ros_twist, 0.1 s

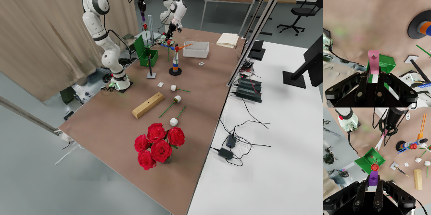R 1 -25 512, -1 -6 -100, 88 -48 2, 29. L 169 132 252, -42 -26 -87, 52 -85 0, 28. Camera 871 -1132 882, -33 50 -80, 86 50 -5

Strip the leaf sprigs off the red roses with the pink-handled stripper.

right_twist: {linear: {x: -0.033, y: 0.008, z: 0.001}, angular: {x: 0.00, y: 0.00, z: 0.00}}
right_gripper: {position: 0.000}
left_twist: {linear: {x: 0.000, y: 0.000, z: 0.000}, angular: {x: 0.00, y: 0.00, z: 0.00}}
left_gripper: {position: 0.000}
